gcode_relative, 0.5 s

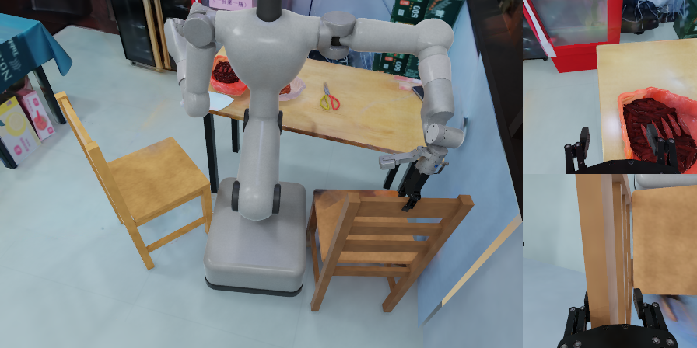R -374 -491 131, -19 19 -96, 98 9 -17, 49. L 457 333 173, 77 -21 -60, -24 -97 3, 71. Camera -1170 -72 1073, 67 4 -74, 10 -99 3

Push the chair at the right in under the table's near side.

T1 G91 G1 X25.6 Y12.7 Z0.5 A-0.3 B-1.3 C-1.4 S45.1
